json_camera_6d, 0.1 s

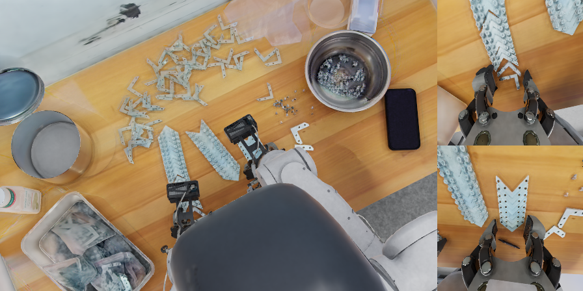R 97 36 1285, -15 -8 99, 86 -51 9, 58. L -52 169 1263, -5 -23 97, 99 -14 2, 58. Camera 1285, 0 -16 -99
{"right": {"position": [0.097, 0.036, 1.285], "rotation": [-0.496, -0.856, -0.144, 0.856, -0.510, 0.085], "gripper": 0.058}, "left": {"position": [-0.052, 0.169, 1.263], "rotation": [-0.131, -0.964, -0.232, 0.990, -0.140, 0.021], "gripper": 0.058}}

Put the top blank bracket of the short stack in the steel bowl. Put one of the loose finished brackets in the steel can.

{"right": {"position": [0.098, 0.037, 1.288], "rotation": [-0.498, -0.856, -0.136, 0.856, -0.511, 0.084], "gripper": 0.057}, "left": {"position": [-0.052, 0.171, 1.265], "rotation": [-0.134, -0.965, -0.226, 0.989, -0.143, 0.024], "gripper": 0.057}}
